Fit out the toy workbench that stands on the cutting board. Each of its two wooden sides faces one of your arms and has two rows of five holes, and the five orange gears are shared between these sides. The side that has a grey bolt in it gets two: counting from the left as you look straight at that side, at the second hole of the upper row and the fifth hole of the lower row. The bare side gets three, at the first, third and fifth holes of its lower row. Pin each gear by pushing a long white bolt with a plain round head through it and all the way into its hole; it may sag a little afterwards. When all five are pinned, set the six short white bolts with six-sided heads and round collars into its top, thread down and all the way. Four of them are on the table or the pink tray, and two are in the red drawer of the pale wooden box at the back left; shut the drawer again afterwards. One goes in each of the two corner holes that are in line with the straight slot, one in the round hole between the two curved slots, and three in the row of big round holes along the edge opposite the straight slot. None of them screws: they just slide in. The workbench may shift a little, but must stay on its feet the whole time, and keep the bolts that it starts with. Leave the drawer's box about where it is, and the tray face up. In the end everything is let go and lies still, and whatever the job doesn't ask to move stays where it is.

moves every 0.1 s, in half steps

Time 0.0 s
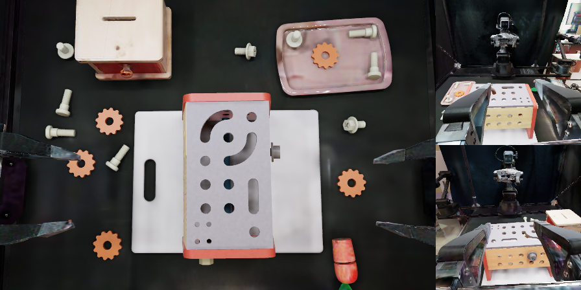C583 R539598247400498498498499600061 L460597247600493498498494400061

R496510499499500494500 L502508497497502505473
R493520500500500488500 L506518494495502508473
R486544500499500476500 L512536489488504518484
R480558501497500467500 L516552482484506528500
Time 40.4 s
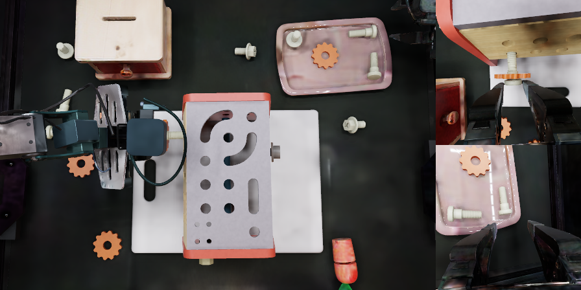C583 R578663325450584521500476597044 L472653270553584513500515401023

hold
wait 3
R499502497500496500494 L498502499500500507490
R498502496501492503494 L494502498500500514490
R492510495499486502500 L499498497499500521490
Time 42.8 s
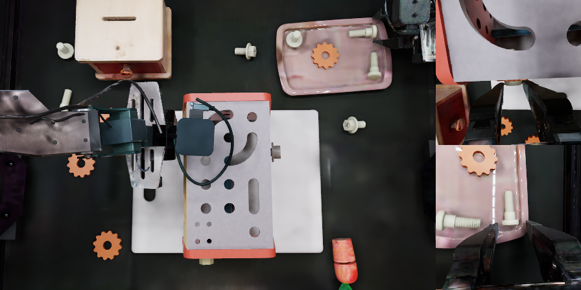C583 R574672325448584516492476597039 L479652270536592513497515401023

R496502495498496499462
R498502496500498500476
R498502496500498500477
R498500496500500500477
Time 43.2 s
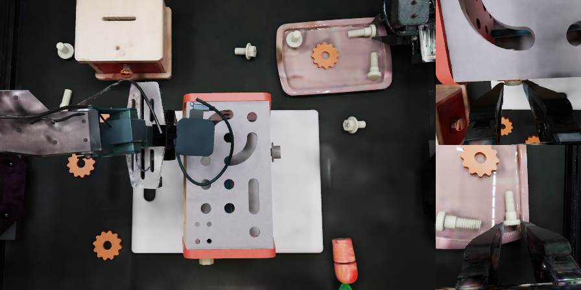C583 R573672325447584516491476597024 L479652270536593513497515401023

R499500497498500499477
hold
hold
hold
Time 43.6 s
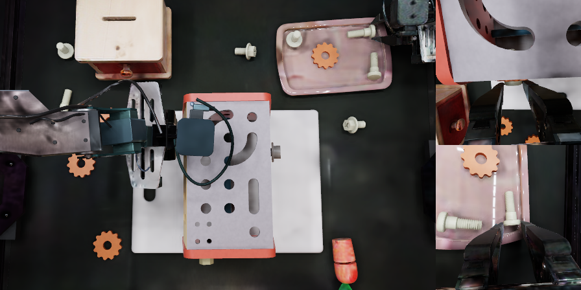C583 R573672325448584516491476597024 L479652270536593513497515401023

hold
hold
hold
hold
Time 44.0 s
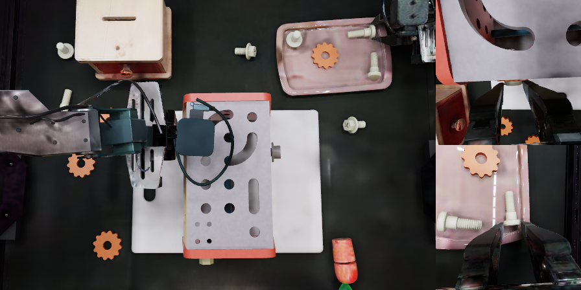C583 R573672325448584515491476597024 L479652270536592513497515401023

L500498500500498500514
L500500500500498500511
L500500500500500500509
hold
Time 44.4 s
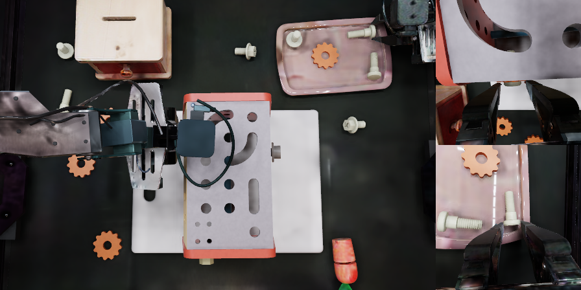C583 R573672325448584515491476597024 L480652270536592512497515401033

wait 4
L493492500
L484486499
L460482495498500503500
L436486492497502508500
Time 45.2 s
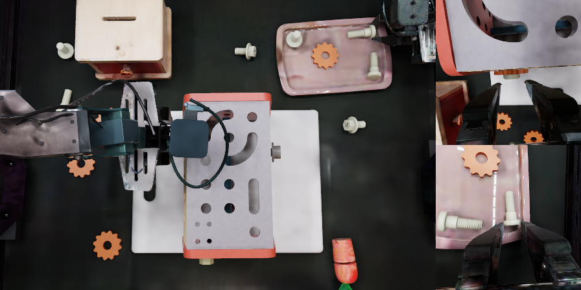C583 R573672325448584515491476597024 L476649269536593512496514401033

L420502491497502515500
L413516491497502519500
L418524490497502519500
L419528488494504520528
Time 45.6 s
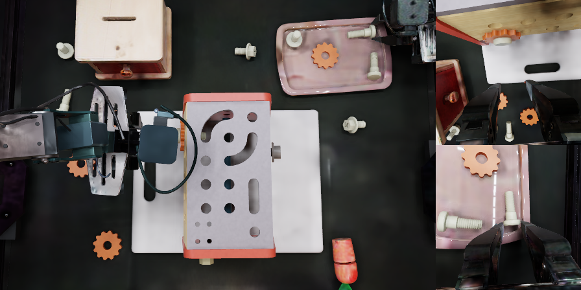C583 R573672325448584515491476597024 L463650267527596510493512401039

L416530486493504522528
L415530488493502522516
L414530485493502522500
L411530483493504522500
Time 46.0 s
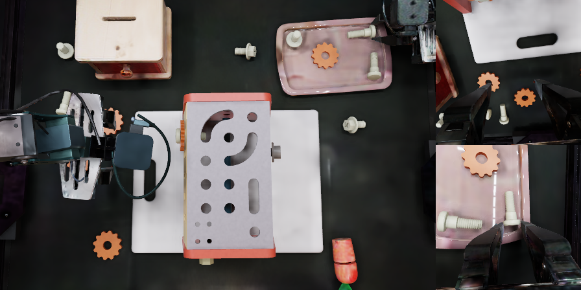C583 R573672325448584515491476597024 L450654264517598506489508401060

L414530482493504522500
L418532483491504521500
L425534483492504519500
L433532485494502517500
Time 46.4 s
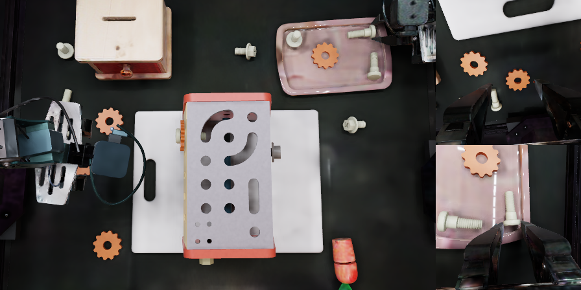C583 R573672325448584515491476597024 L438658262507600502486503401060

L453524488494502513500
L465528492495500511500
L473534494496500509500
L477536495497500508500
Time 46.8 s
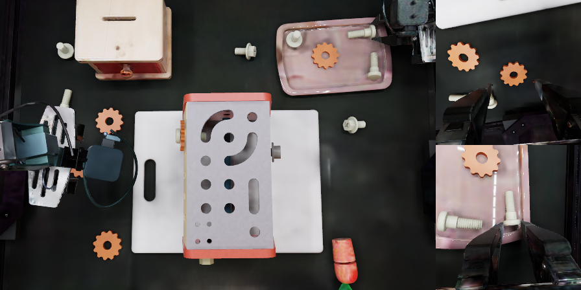C583 R573672325448584515491476597024 L434662260504600500485501401060

L479534496497500508500
L481530497497500508500
L482524498498500506500
L484522499498500506500
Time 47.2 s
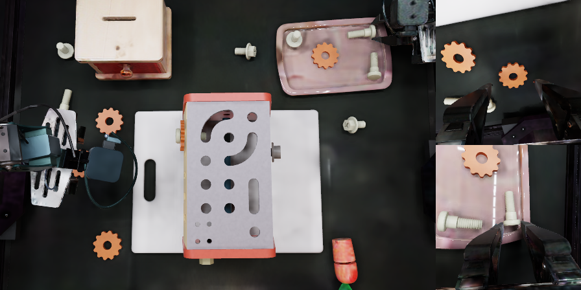C583 R573672325448584515491476597024 L433665260503600500485500401060

L485524497498500506500
L485528497498500506500
L485524497498500506500
L485518497498500506500
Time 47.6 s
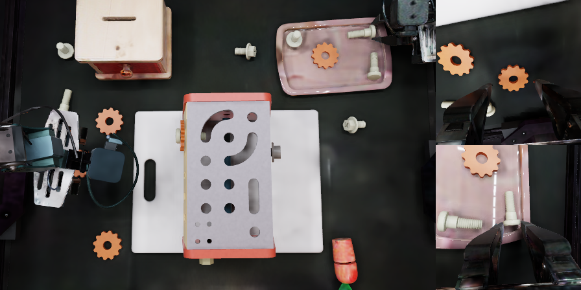C583 R573672325448584515491476597024 L433667260503600500485500401060

L486514500498500506500
L484512499498500506500
L487512498498500506500
L485512497498500506500
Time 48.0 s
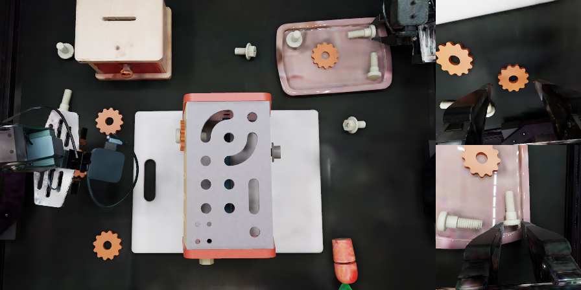C583 R573672325448584515491476597024 L433667260503600499485500401060

L489508498
L493504500
L496502499
hold
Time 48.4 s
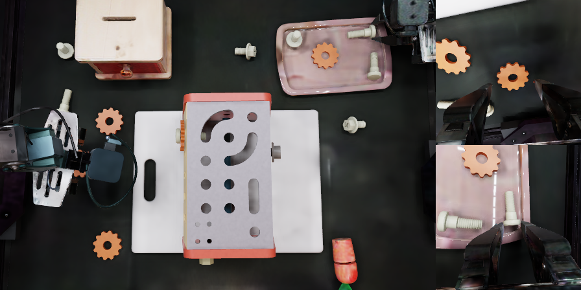C583 R573672325448584515491476597024 L431668260501600499485499401060

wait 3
L500504500
L499508497
L498514496499498502500
L499516497
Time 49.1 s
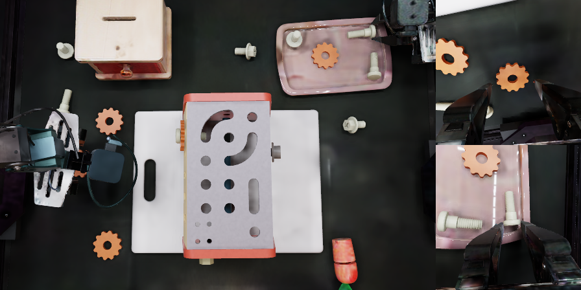C583 R573672325448584515491476597024 L431670260500600499485499401060

L499514497
L501514498
L501516498
L501512498
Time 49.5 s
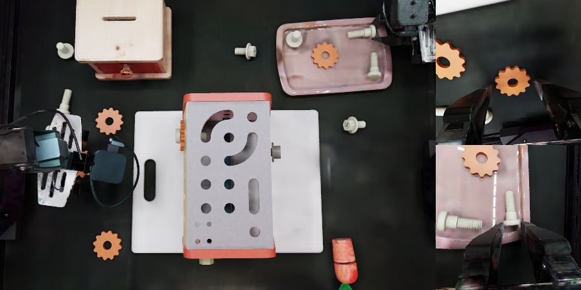C583 R573672325448584515491476597024 L431673260500600499485499401060

L498508499
L500506500
L500504500
hold
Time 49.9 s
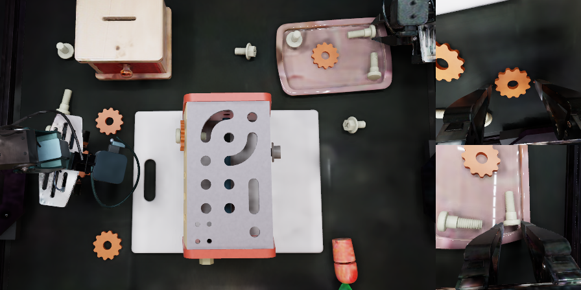C583 R573672325448584515491476597024 L431673260500600499484499401060

hold
hold
L500500500501498498460
L500500500500498500460
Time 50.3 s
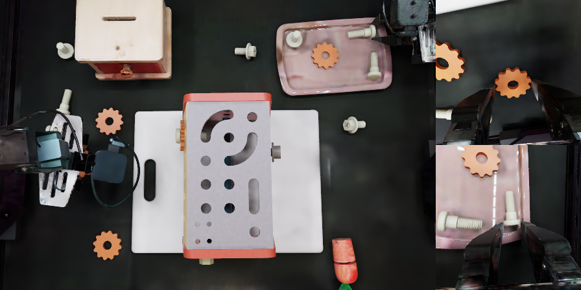C583 R573672325448584515491476597024 L431674260500600499485499401049

L501500498500498500460
L500500500500500500460
L501500498500500500460
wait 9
R503492499 L500490500
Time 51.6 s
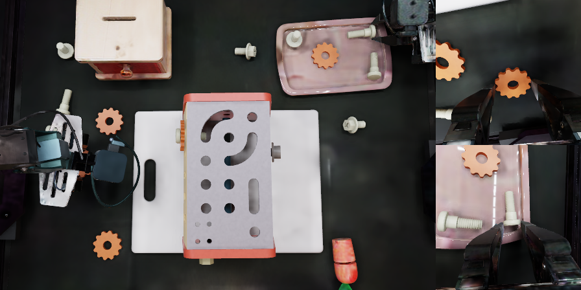C583 R573672325448584515490477597024 L431674260500600499486499401049

R506482499 L500480500
R498464489 L516460501502500494490
R493452481498502496490 L536444504503500485490
R475456465497500493490 L558438507504498476490
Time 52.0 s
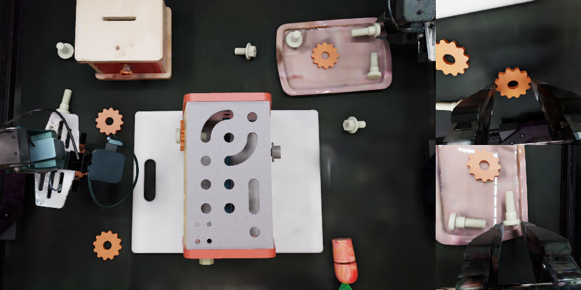C583 R573666323449585515492478597024 L433668260503600499486500401049

R458466451497498491490 L571440508504498472490
R457476453497498491490 L567450508506498473490
R460478452498498492490 L571450505505498470490
R458478451500502493490 L578444505505498467490
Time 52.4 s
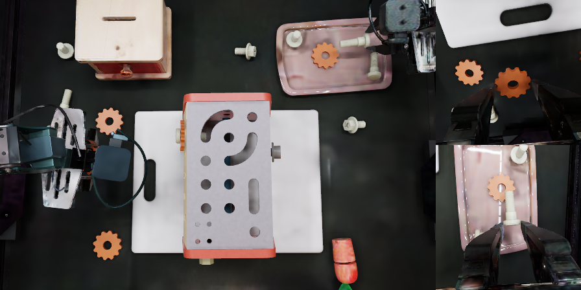C583 R565661315453587513492481598024 L443661260517598502488504401049

R460480452500502493490 L575446506505498467490
R458478451503500495490 L573442505505498467490
R460474448505502496490 L575436501504498464490
R464476453506502499490 L569438500505500467490
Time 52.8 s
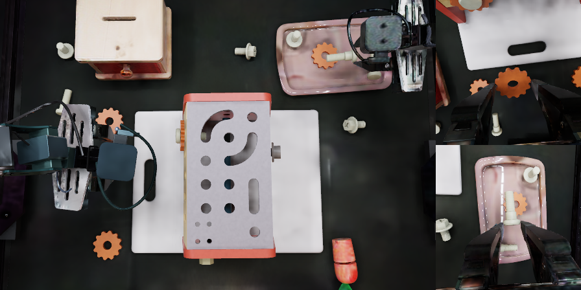C583 R557656306455588515493480598024 L454653260533594504491507401049

R462474452506502502490 L569434500504500464490
R461472451508506503490 L570430498502498463490
R464474453508504503490 L565434499503498466490
R462470449507502507490 L564432496501498465490
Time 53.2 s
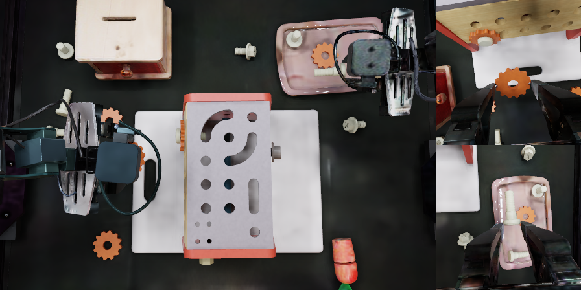C583 R550651297454587519497477597024 L463645260549587505493509401049

R463466447507502512490 L568428494502500463490
R467468452505502510490 L564430496501500465490
R463462440505502515490 L572420492501500462490
R458454429505504522490 L580412490499500457490
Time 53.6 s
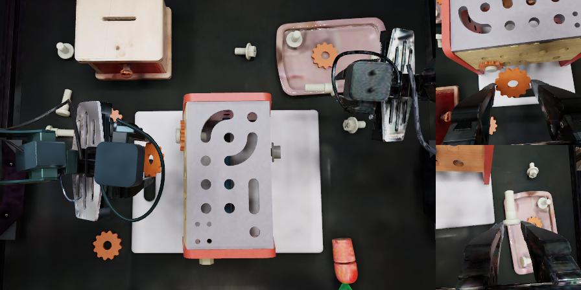C583 R544644287447582522503476597024 L473636258564577505496510401049

R453444415503500528490 L588406486498500451490
R455440408501498532490 L589408484497500450490
R466446416498496529490 L582420484498502456490
R472452425495494526490 L576428485497502460490
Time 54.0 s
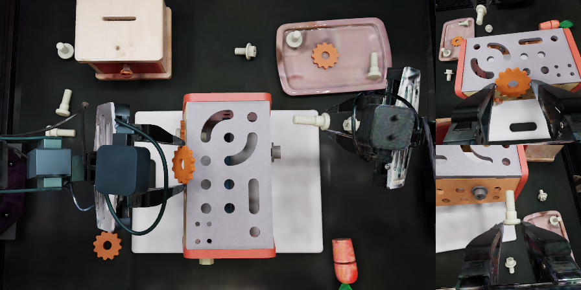C583 R537633271433571521508478597024 L487625255581559504498509400049

R478460435494496524490 L569436485497502465490
R480460435491496525490 L570438484497502465490
R485460431491492525490 L573436483497502465490
R486462436490492522490 L570440484496502466490
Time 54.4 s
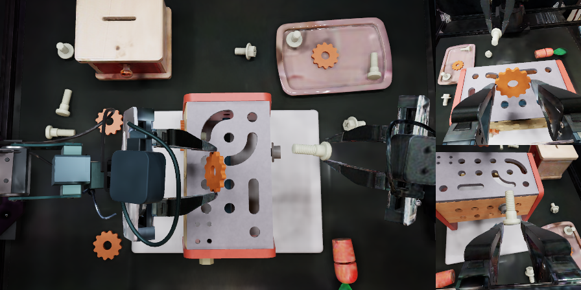C583 R534625260422561515509487599024 L498618252590544502499506400049

R488466442490492520490 L569446483495502468490
R489470450489492517490 L563450484496502469490
R491478458491494513490 L556454484499502473490
R491482466492494512490 L546456487499502476490
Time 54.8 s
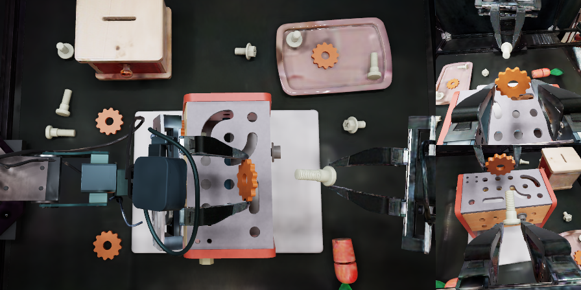C583 R533619252416553509507494600024 L507615250595532500499503400049

R494492477498496506490 L530464494499502483490
R488494485498496503490 L525466495500502486490
R483492489 L524466496500502486490
R479490491498496503490 L525466495500502486490
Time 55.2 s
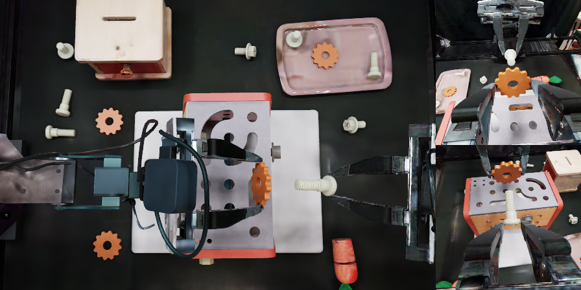C583 R532618249414551506506497600024 L511613249596526499498502400049

R477486492 L520468494502502487490
R478484493 L518470495500500488490
R476486496 L512468496502500489490
R475486498 L508470498501500491490
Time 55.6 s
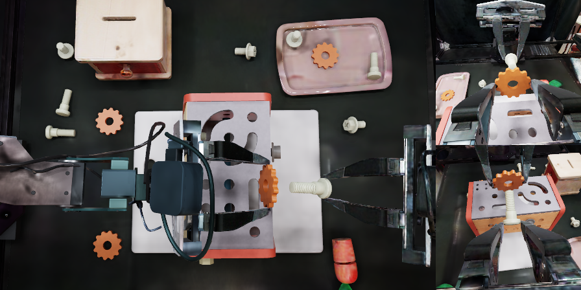C583 R530616248414551505505498600024 L513613248597524499499501400049

R477486499 L507472500503502492490
R481488500 L506470502503502492490
R486490500 L504472501503500492490
R487492501 L505470503503500492490
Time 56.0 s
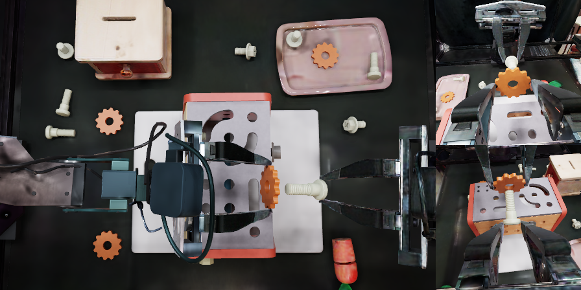C583 R529616248414551505504498600024 L514612248597523499498502400049

R489492502 L504476501
R489490502 L502482501
R492494502 L499486502
R494494501 L499490502
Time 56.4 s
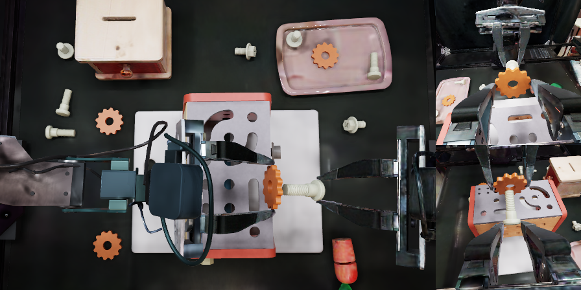C583 R528615248414550505504498600024 L514610248598521498498503400049

L500492500
hold
hold
hold
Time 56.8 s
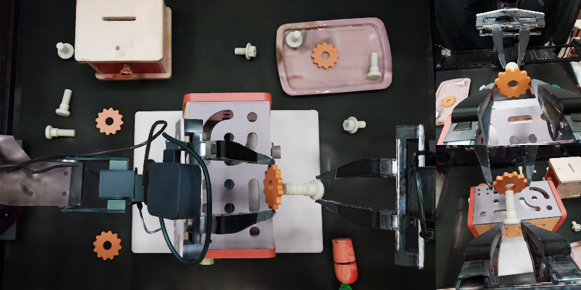C583 R528615248413550505504498600024 L514609248598521498498503400049

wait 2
R496498499494504501490
R493500500487508501490
R491498499487508501490
R488498500491506499490
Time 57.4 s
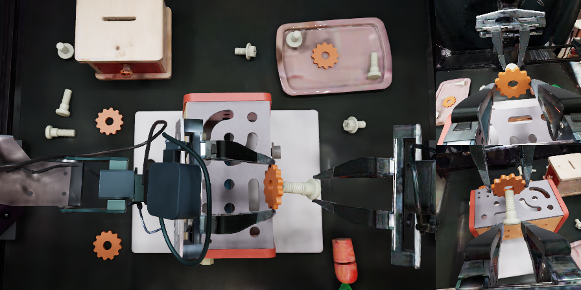C583 R526614248413550505508503600024 L514609248598521498498503400049

R489496498493504500490
R491496499
R494498498
R494500498
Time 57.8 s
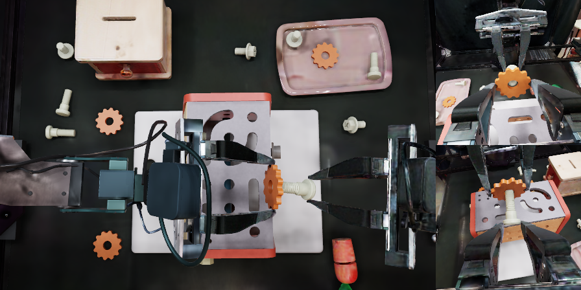C583 R525614248413550505509504600024 L514609248598521498498503400049

R494500498496502499490
R493502500
R494502498
R494502498497502498490
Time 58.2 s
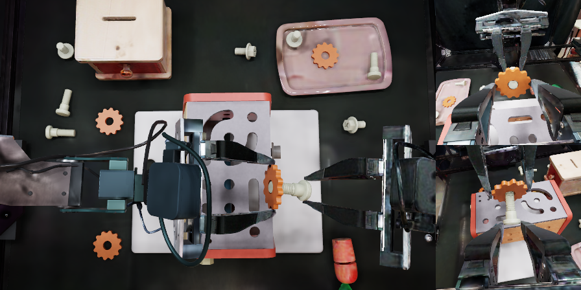C583 R524615247414550505509505599024 L514609248598521498498503400049

hold
hold
hold
hold
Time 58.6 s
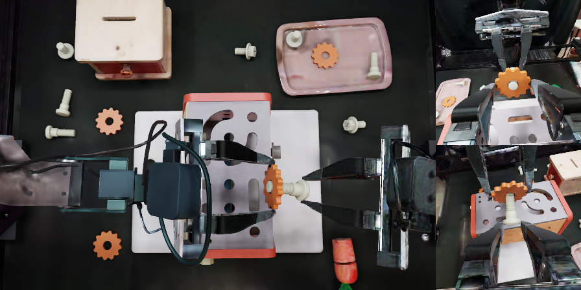C583 R523614247414551505510506599024 L514609248598521498498503400049

hold
hold
hold
R499500502503498499490
R499498502506496499490
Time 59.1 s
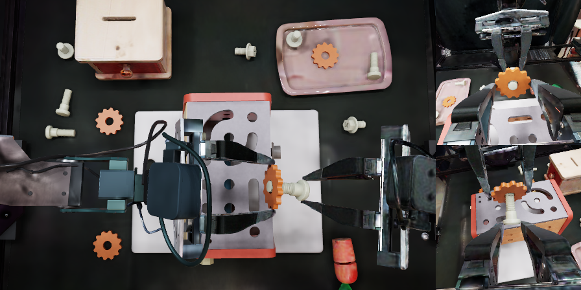C583 R523615247414551505510507599024 L514609248598521498498503400049

R494494506510490495490
R491492506514488493490
R486490507509490487490
R481488504505492484490
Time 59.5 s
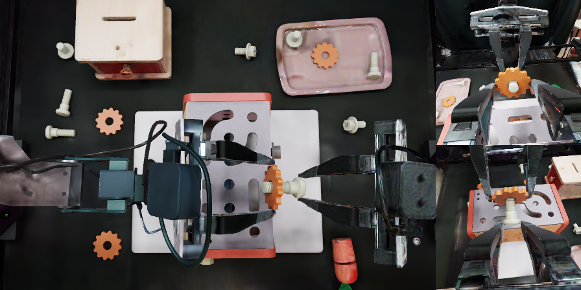C583 R521613248417556503503498600024 L514609248598521498498503400049

R484488502502496487490
R486492500501500491490
R486492500502500494490
R484492499501498496490
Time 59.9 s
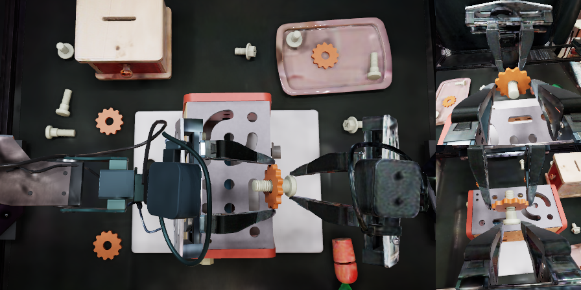C583 R519612249421561503502498600024 L514609248598521498498503400049

R484492499501498496490
R486494500
R486494500
R490496501 L498500499500500500514
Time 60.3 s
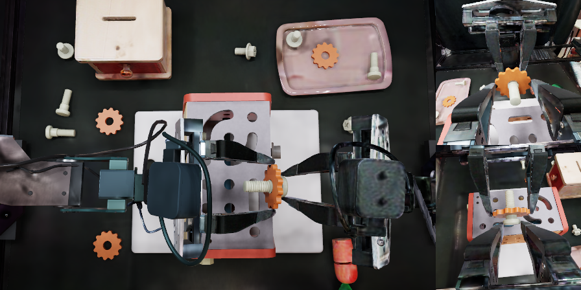C583 R516612249422562503502498600024 L514609248598521498498503400049

R496498499 L500500500500500500513
L499500502500500500511
R500496500
R500496500
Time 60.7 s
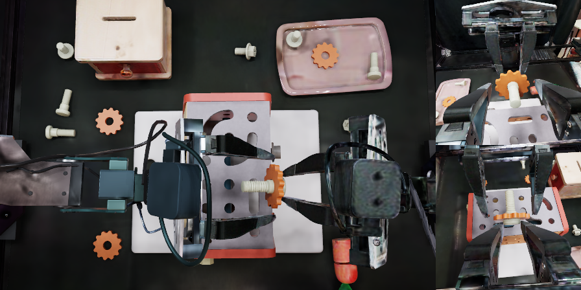C583 R516612249422563503502498600024 L514609248598521498498503400060

R500496500
R500496500
R500496500
R500496500
R500496500
R500496500
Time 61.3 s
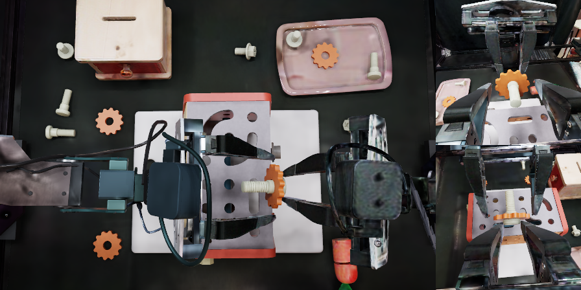C583 R516612249422562503501497600024 L514609248598521498498503400060

hold
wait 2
L487498498
L473496501
R506502502 L447496501498498503500
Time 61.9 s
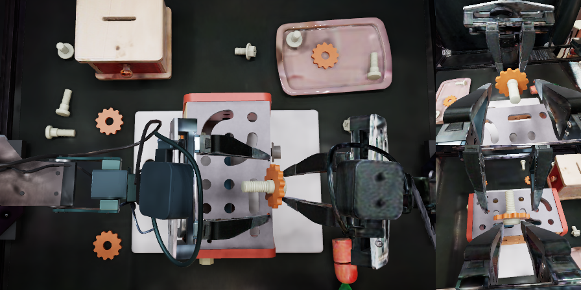C583 R516611249422562503501497600024 L511608248598521498498502400060

R515506503499500497490 L426504504496498507500
R515508503 L441506502497498505500
R532530513499502487490 L442524508493496510500
R549546524499504480490 L436542511488494518500
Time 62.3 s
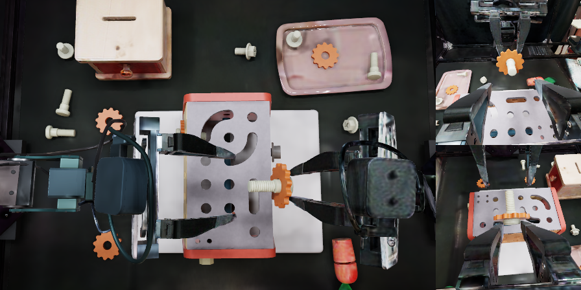C583 R519611249422563503501497600024 L501609248597524499499498400060

R550550525499504480490 L439546513487494520500
R556558527495502478490 L440548518487492520500
R561566523492498476490 L444554521486490522500
R566572526489500474490 L442558520485488523500
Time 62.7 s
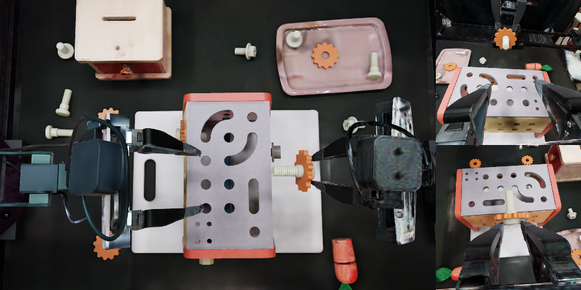C583 R528618254430571502501499600024 L491615250594535501505489401060

R565574521484498477490 L440564523484486525500
R565578514480494482490 L436570525483484527500
R551566507482496488490 L449558519485486523500
R541562503477496492490 L450558522486484525483
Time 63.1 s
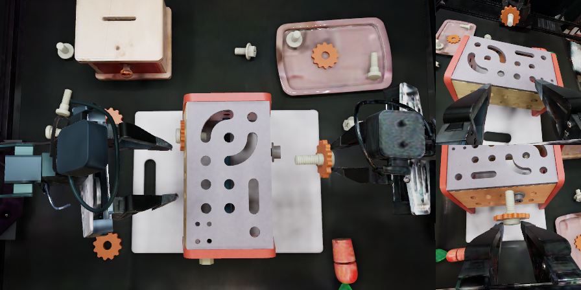C583 R537628258435576494497506600024 L481623253588547504515480403057

R537566498472492491490 L444562523484480528483
R531556501474496493490 L455554521490484522489
R523556501468496491490 L453556524492484523500
R518562498461490491490 L445562526490480527500
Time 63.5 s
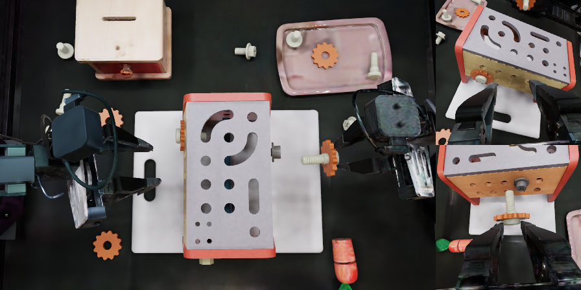C583 R540634259436575483492516598024 L475629256582556507526475407043

R516550498467494493490 L457550522490484522500
R510548507464498493490 L454552523490482522500
R505552508458496494490 L448558526488476526500
R501560527449504493490 L439566532488470530500
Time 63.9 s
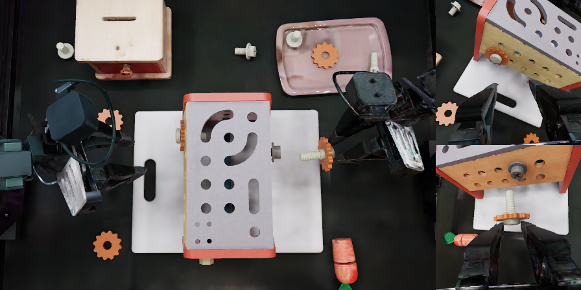C583 R541644262441572463489538592024 L466637260572568513543471415043

R495554540450510496490 L438564533488470530500
R489544543457516501490 L435562534489468531500
R488538540462518504490 L434560536489466531500
R476524525472514506490 L432556532490466530500
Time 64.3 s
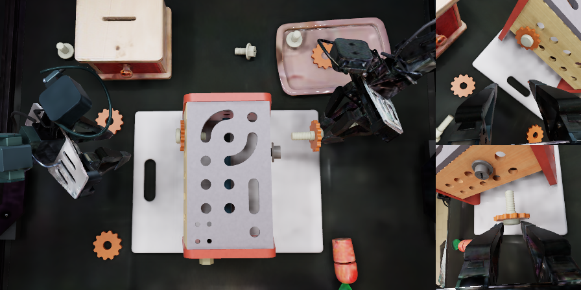C583 R539653270437563454498558581024 L456645265558579521564472428043

R468514513481510507490 L430554534491466528500
R468504498490504505490 L432550532493466529500
R472500491495500504490 L429548532494464527500
R483498486 L425546530496462528500
